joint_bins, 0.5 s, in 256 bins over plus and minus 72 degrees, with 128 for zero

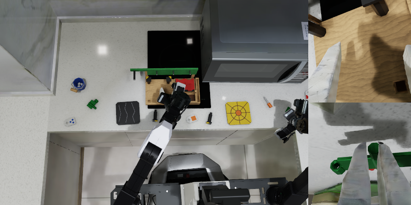R joints -11 115 -51 5 -14 -142, 341 -433 42, 31 -30 -90, 78 62 6, 13. L joints -31 133 -73 -14 25 2, 486 144 65, 78 8 -62, -22 -89 -39, 55. Camera 59 219 1336, 28 -1 -96, -3 -100 0

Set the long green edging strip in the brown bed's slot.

172 113 128 134 107 226 0 153 118 139 142 122 222 140
